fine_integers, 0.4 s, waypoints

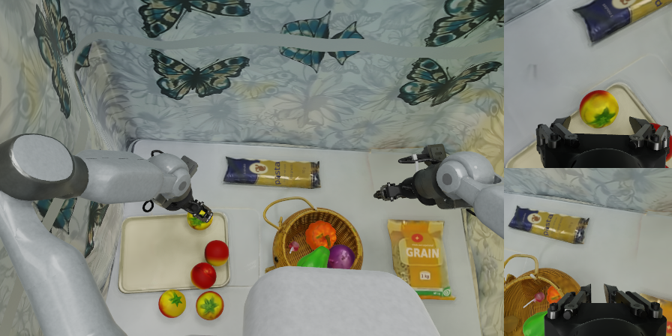R 484 -282 217, 24 29 -93, 29 -93 -21, 22. L 457 192 105, 13 -11 -98, -50 -87 3, 89. Camera 18 34 1287, 44 1 -90, 5 -100 2
48388,-28169,21719,-28286,-3744,-4142,2156,45748,19244,10456,29543,-7806,2449,8861

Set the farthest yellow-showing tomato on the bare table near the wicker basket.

48378,-28189,21700,-28297,-3735,-4150,2180,46572,18554,4141,29538,-7812,2435,8924
